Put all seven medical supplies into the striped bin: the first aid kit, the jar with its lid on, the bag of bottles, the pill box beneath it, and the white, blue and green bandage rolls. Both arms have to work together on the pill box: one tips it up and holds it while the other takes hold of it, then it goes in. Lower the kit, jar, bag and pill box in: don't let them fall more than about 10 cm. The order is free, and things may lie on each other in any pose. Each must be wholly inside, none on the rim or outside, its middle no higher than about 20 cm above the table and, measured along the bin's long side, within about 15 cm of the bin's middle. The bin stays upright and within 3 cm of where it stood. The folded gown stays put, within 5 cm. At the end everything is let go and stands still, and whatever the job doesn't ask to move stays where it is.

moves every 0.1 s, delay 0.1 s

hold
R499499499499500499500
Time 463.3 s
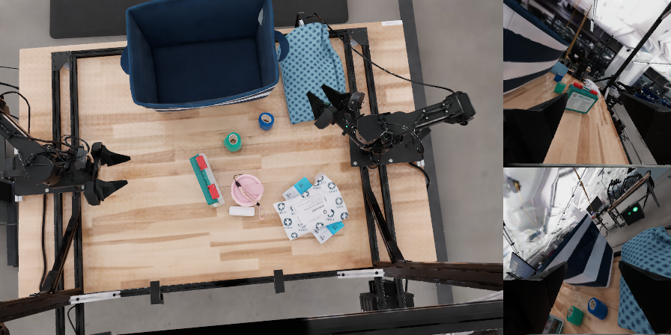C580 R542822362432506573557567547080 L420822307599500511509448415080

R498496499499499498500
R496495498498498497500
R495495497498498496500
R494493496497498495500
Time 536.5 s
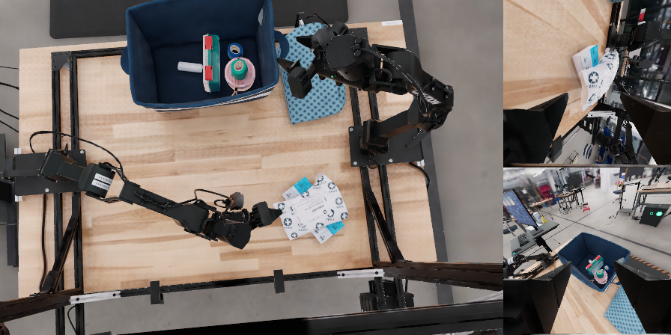C580 R518751359426546549562518577066 L515851277582553521552415513079

L499503498
hold
hold
hold
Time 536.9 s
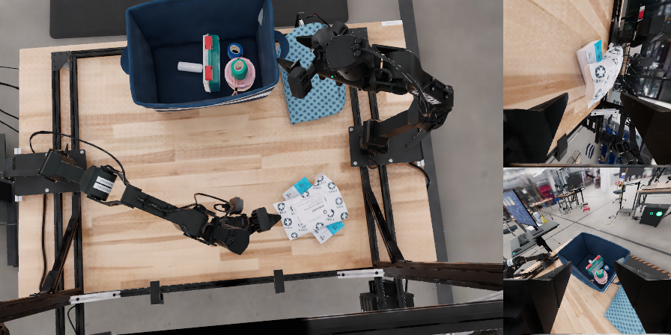C580 R518751359426546549562518577066 L515852275582553521552415512079

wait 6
L506501502
L511503504500501500500
L514505504
L514506504500502500500
L514506504
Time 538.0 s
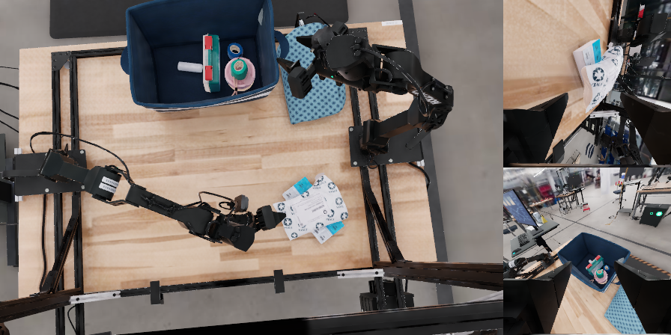C580 R518751359426546549562518577066 L519853276583553520551415512079

L509504502
L509504503
L511504503
L513505502
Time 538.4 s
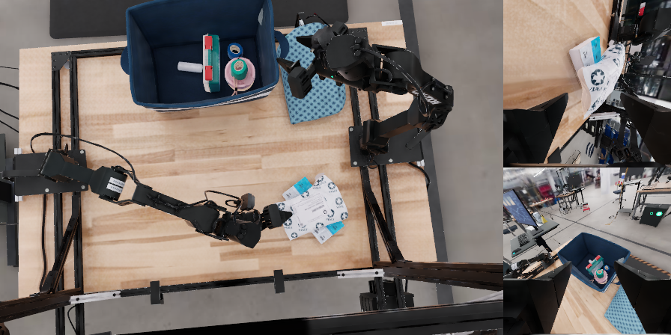C580 R518751359426546549562518577066 L523855277583553519551415511079

L513505503500501500500
L512505502
L508503501
L506503501
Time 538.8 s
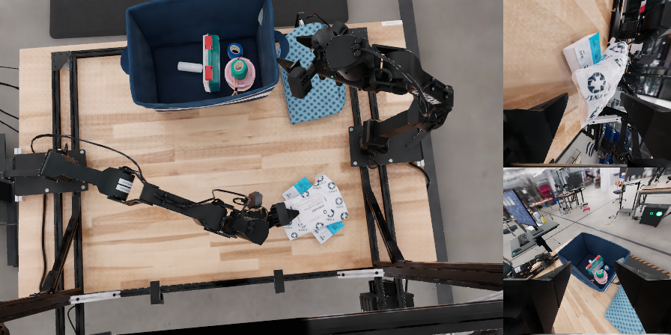C580 R518751359426546549562518577066 L528857279583553519551415511079

L507503501
L505503501500501501460
L502501500500501500460
L500501500500500500460
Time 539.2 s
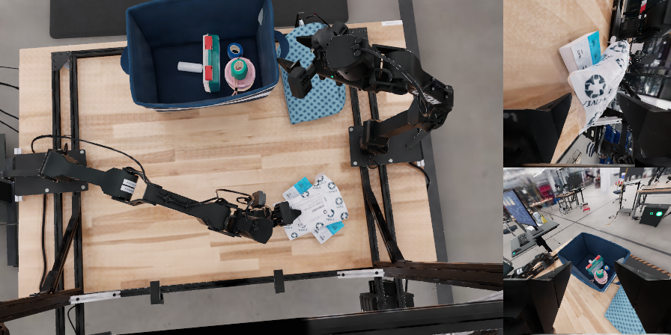C580 R518751359426546549562518577066 L530858279583553518552415511059

L499501500500500500460
L500500500500500500460
L500502500500500501460
L500501500500500500460
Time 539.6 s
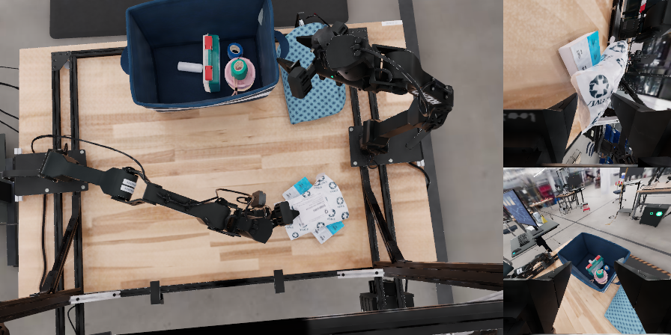C580 R518751359426546549562518577066 L530858279583553518552415511048

L499496500
L499489500
L500484500
L500482500
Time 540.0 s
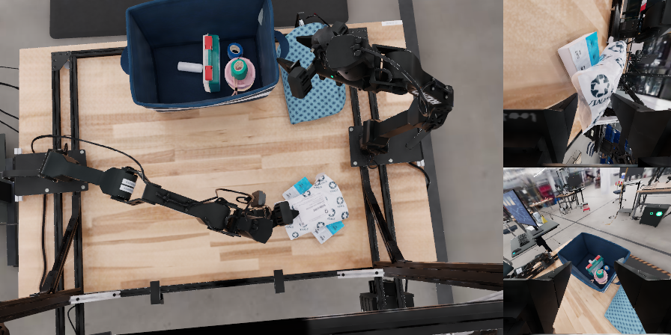C580 R518751359426546549562518577066 L530856279583553518552415510047

L500482500500500500460
L500482500500500500460
L501487500500500499460
L501493500500500499460
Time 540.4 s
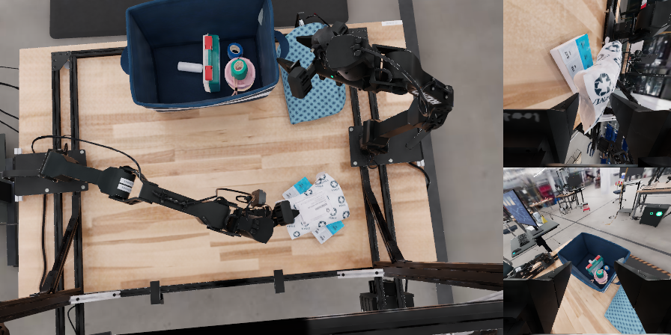C580 R518751359426546549562518577066 L530851279582554518553416510044

L500497500
L500497500
hold
L501497499
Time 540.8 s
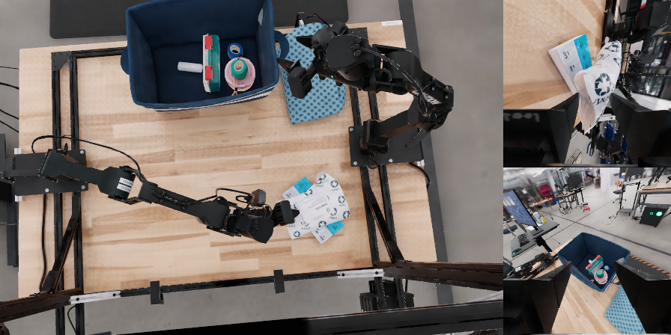C580 R518751359426546549562518577066 L530850279582554518553416510044

L501497499
hold
hold
hold
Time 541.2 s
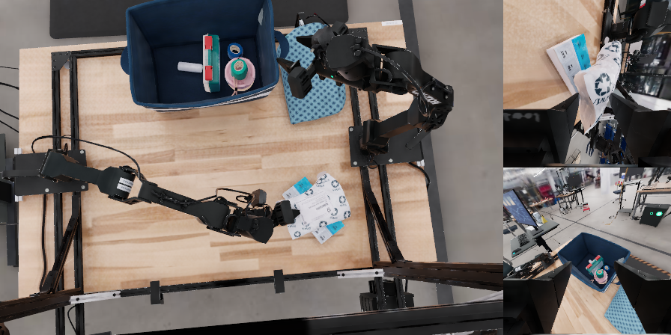C580 R518751359426546549562518577066 L530849279583553518552415510044

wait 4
L500491504499500499490
L499463513499499495490
L495427525499497491490
L488397537499496486490
L477382544498496484490
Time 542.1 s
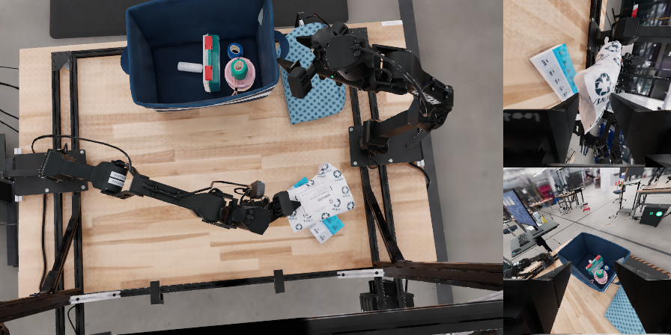C580 R518752359426546549562518577066 L529830285586546519545411512043

L466380548499495483460
L457386546500495483460
L454402540500496485460
L458427532500497489490
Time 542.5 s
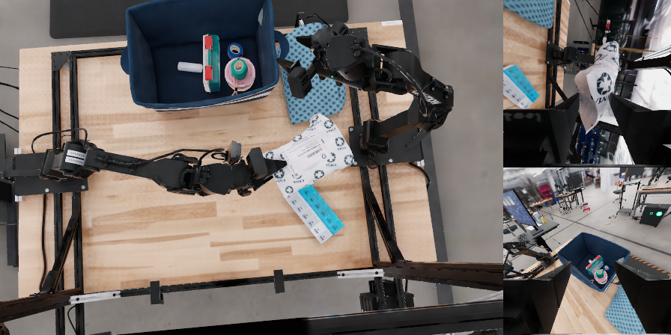C580 R518752359426546549562518577066 L517783304594525525521404516042

L472456519500498493490
L488484508
L498498500
L500502499
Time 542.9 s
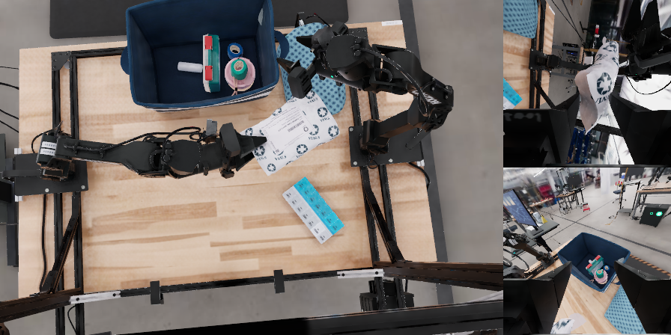C580 R518751359426546549562518577066 L508767311595517528512402516042

hold
hold
L500501504499499500490
L498505512496498502490
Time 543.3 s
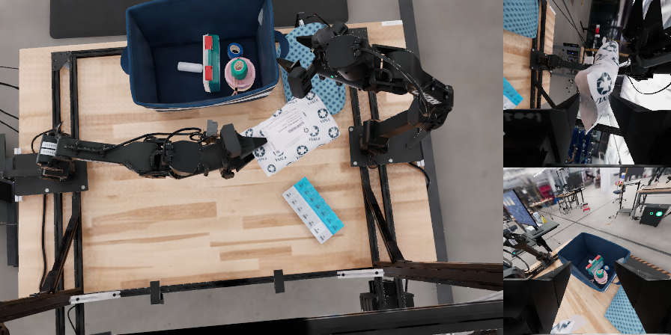C580 R518751359426546549562518577066 L508767311595517528513402516042

L495511527492495505490
L492518539488492507490
L487523549484488508490
L480526556481485509490
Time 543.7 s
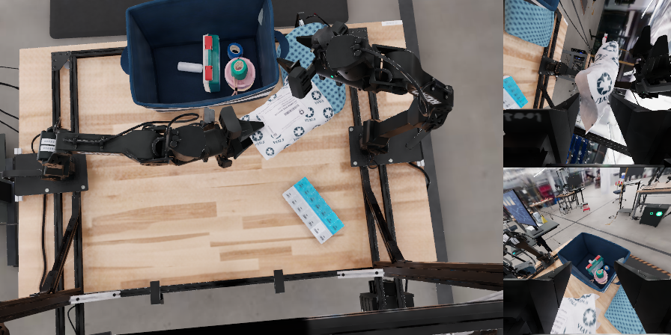C580 R518751359426546549562518577066 L506772322590527533518406529042

L472528562478482510490
L464529564476480510490
L456530563475477509490
L449530559474474508490
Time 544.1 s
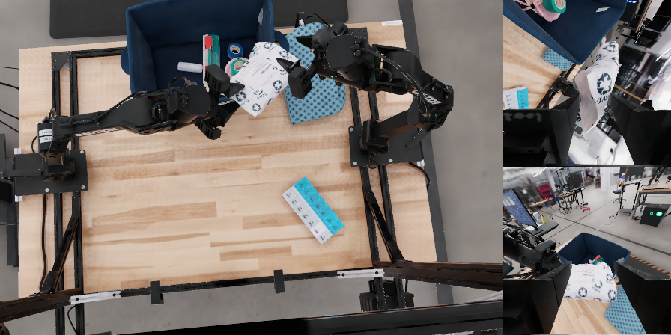C580 R518751359426546549562518577066 L493784347574551544517423561042

L445528553475472507490
L441525546476472507490
L441522538477472506490
L444519529479473504490
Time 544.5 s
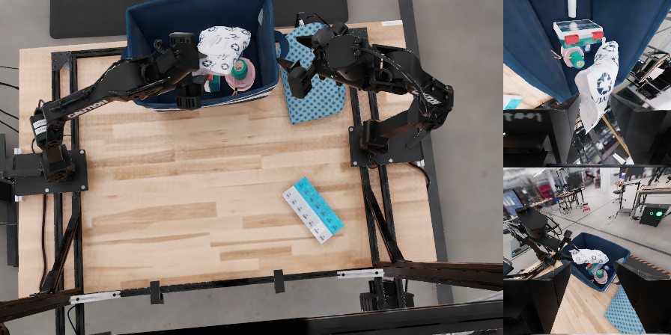C580 R518751359426546549562518577066 L470794368549573548494449586042

L450515521482476503490
L457510514486480503490
L467507509490485502490
L481504504494490501490
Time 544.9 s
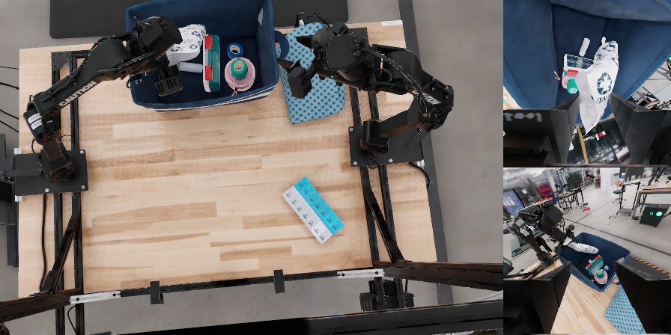C580 R518751359426546549562518577066 L451798376530585542467468589042

L493502501497496500490
hold
hold
hold
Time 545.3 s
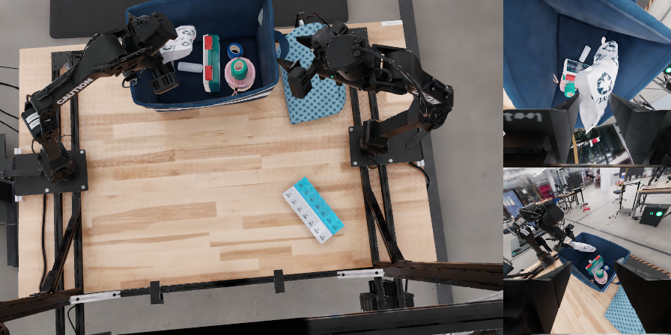C580 R518752359426546549562518577066 L448799377528587540462471588042

hold
L504515506498500505490
L510548516493501515490
L511576521488502522490
L507568517489502519490
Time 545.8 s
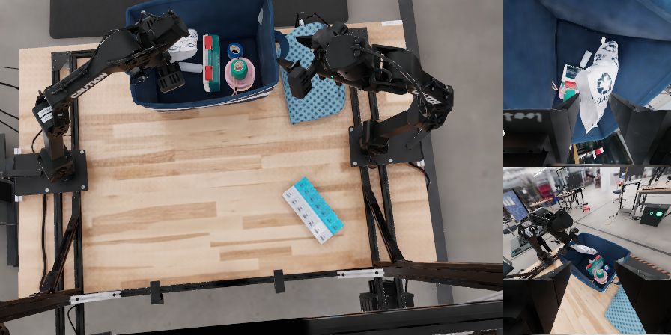C580 R518752359426546549562518577066 L450811381517592535466472590041

L502532507495501509490
L501506501
hold
hold
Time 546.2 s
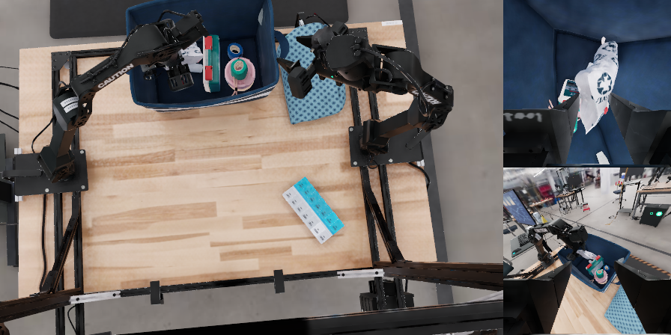C580 R518751359426546549562518577066 L451824383506596528471475592041

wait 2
L500504500
L501508500
L501509501
L500507501
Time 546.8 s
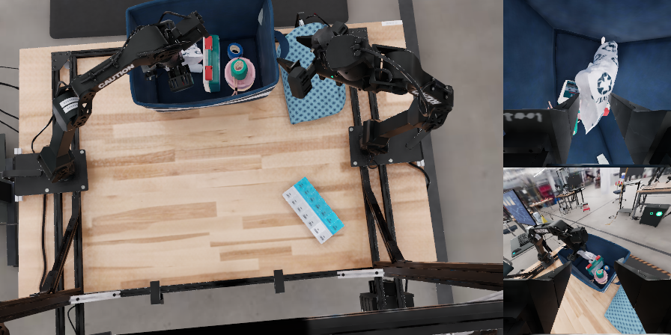C580 R518751359426546549562518577066 L451826384505596528471475592041

L500507501
L500506500
L500506500
L500505501
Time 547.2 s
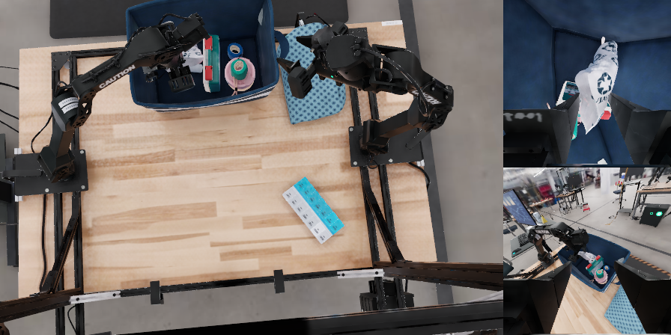C580 R518751359426546549562518577066 L451829384505596528471475592041

L501504500
L500504500
L500503500
L500503500
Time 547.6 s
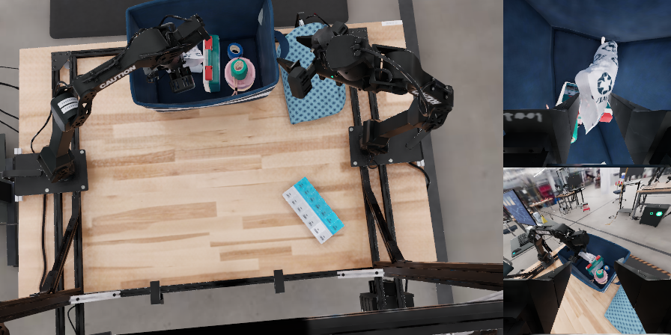C580 R518751359426546549562518577066 L451830384505596528471475592041

L500503500
L501504501
L500503501
L500503500
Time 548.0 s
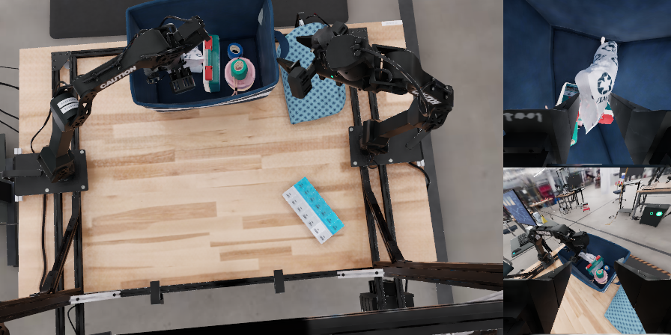C580 R518751359426546549562518577066 L451832384506596528471475592041

L500504500
L500504499
L500503500
L500503500
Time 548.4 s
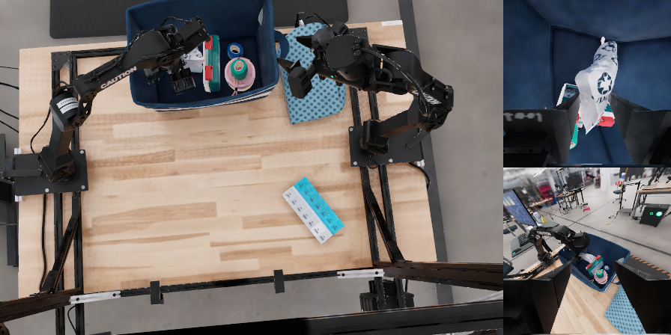C580 R518751359426546549562518577066 L451833384505596528471475592041

hold
hold
hold
hold
L500500500500500500531
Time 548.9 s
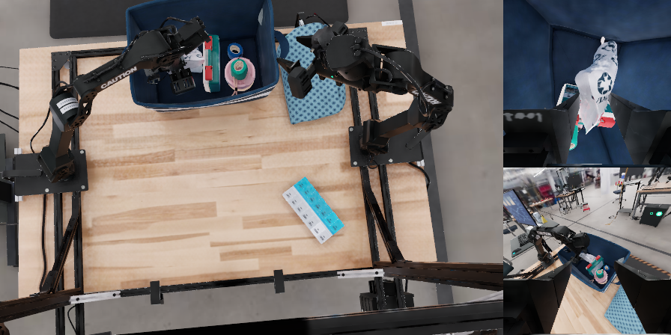C580 R518751359426546549562518577066 L451834384506596528471475592041

L500500500500500500531
L501500500500500500527
L500501500500500500509
hold
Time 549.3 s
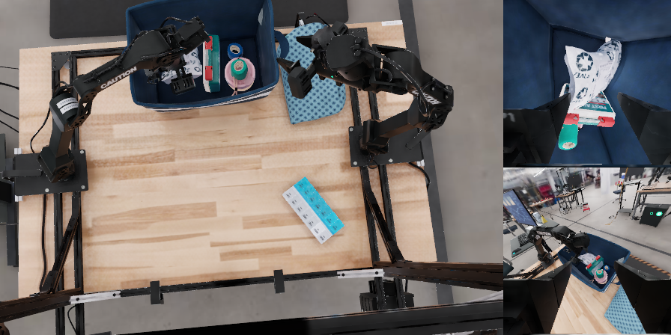C580 R518751359426546549562518577066 L451834384506596528471475592071

hold
hold
hold
L500494498
L499489497
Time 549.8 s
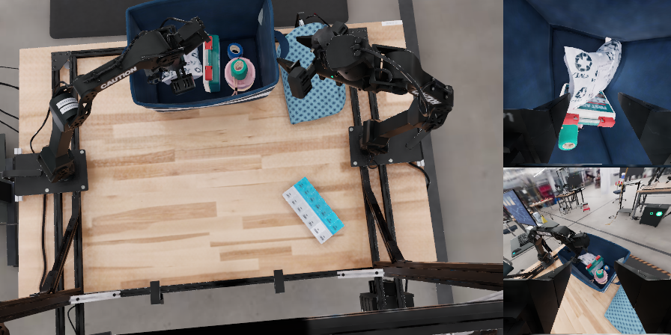C580 R518751359426546549562518577066 L451833384506596528471475592071

L499485496
L498488496
L499493498
hold
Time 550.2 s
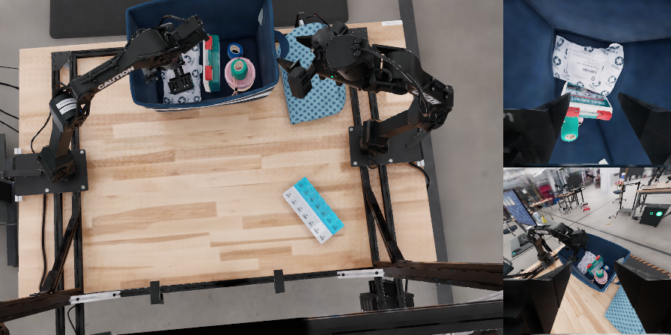C580 R518751359426546549562518577066 L451829383506596528471475592071

hold
hold
hold
L504497501502502499500
L513483505509507496500
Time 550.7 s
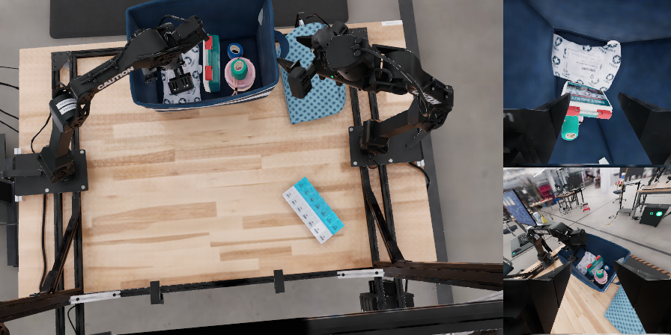C580 R518751359426546549562518577066 L451828383506596528471475592071

L524463510518512492500
L533440511527516489500
L535422509533517486500
L532406503537516485500
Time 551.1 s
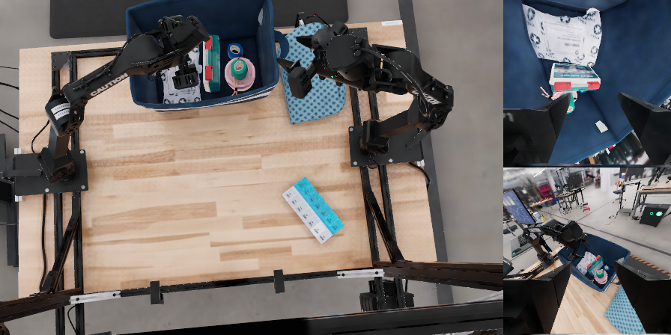C580 R518751359426546549562518577066 L461812387524583550483453586071

L524395496538513485500
L512393490536508486500
L501398485532504486500
L492412483526501487500
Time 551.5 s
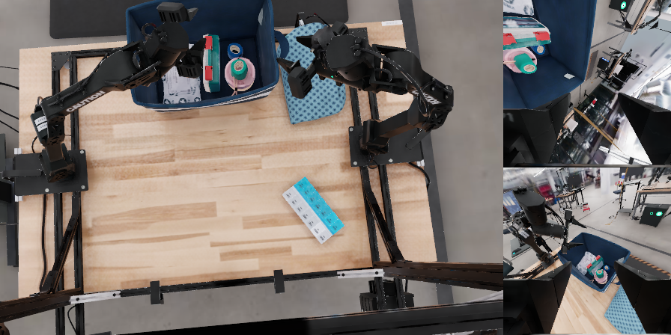C580 R518751359426546549562518577066 L471772385548542577482419556071

L489432485519500490500
L490459491512499494500
L495484496505499498500
L499497499
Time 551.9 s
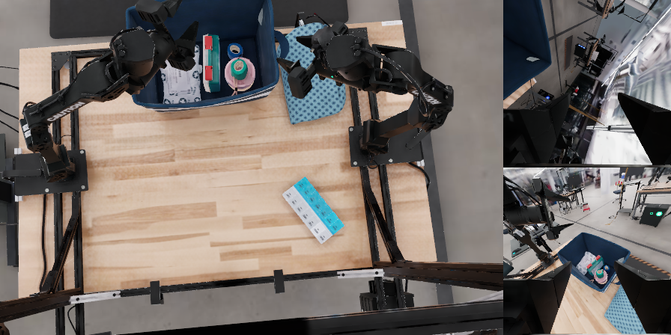C580 R518751359426546549562518577066 L468748381552517584472411535071

hold
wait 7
L502501500
L507504498501502502500
L514508496503504505500
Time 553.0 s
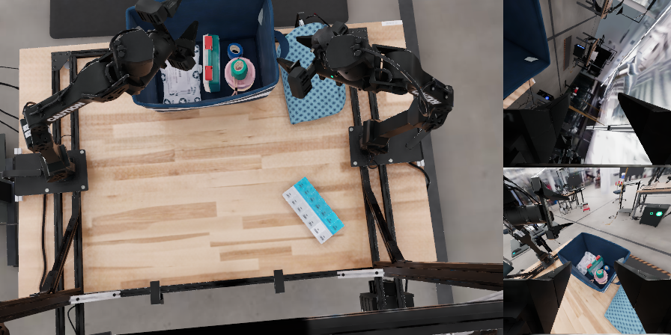C580 R518751359426546549562518577066 L468748381552516584472410535071

L522512493504506509500
L530516489506508511500
L535519486508510512500
L540525483509511515500
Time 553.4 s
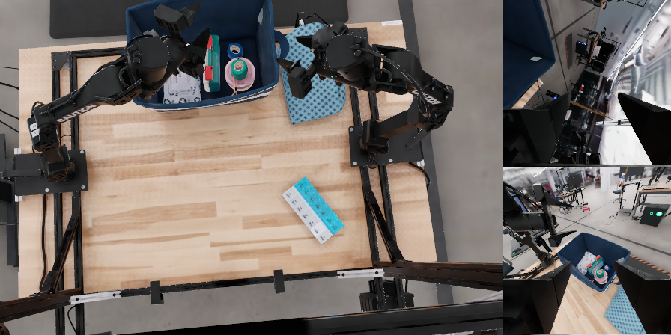C580 R518751359426546549562518577066 L478753377557518580486406531071

L544528479511512516500
L546531475512513517500
L548535470514515518500
L549539466516516519500
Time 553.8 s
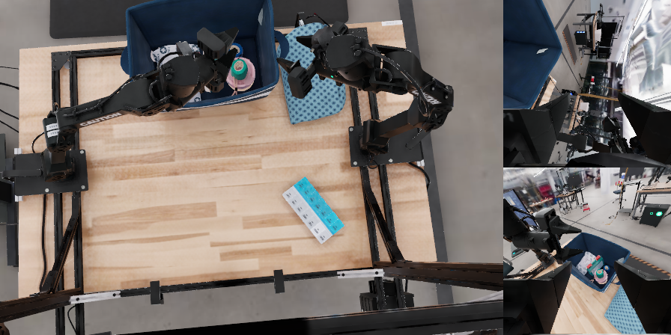C580 R518751359426546549562518577066 L495765368567520572512402516071

L550542462518517519500
L548545459519518519500
L546548453519519519500
L544549450521519518500
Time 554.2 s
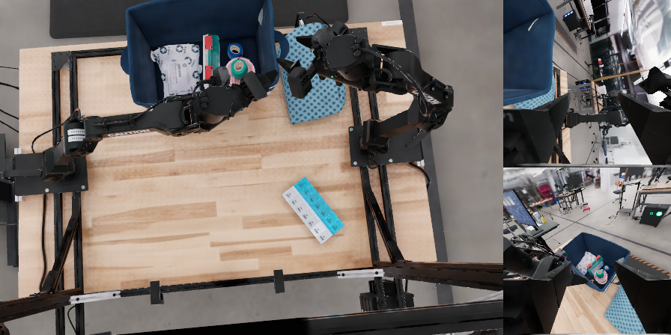C580 R518751359426546549562518577066 L514783353577524559538409486071

L541553447522520517500
L536553445522520515500
L531554444523520514500
L527554442524520513500
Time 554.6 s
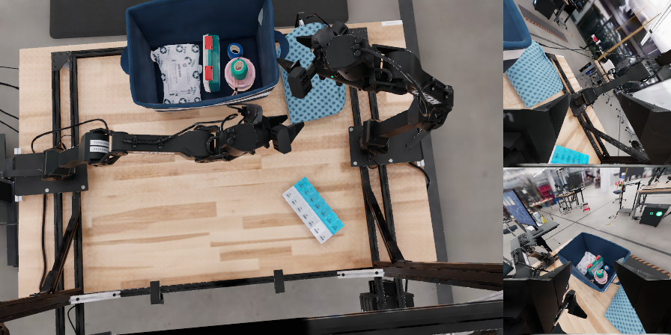C580 R518751359426546549562518577066 L529804331586528542548428449071

L522554442524520512500
L517553444523519511500
L513550445522519509500
L509547448521518507500
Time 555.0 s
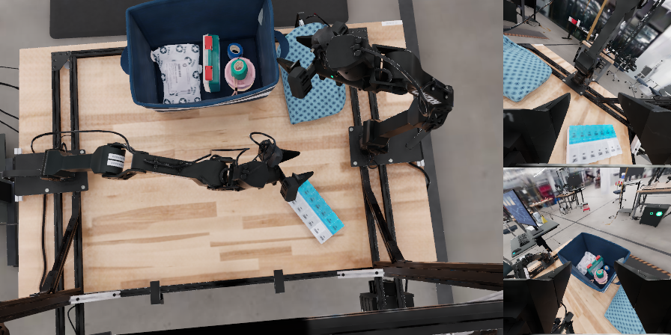C580 R518751359426546549562518577066 L537826309591531526538457418071

L506545452520517506500
L503542456518515505500
L500537459517514504500
L498533465515512503500
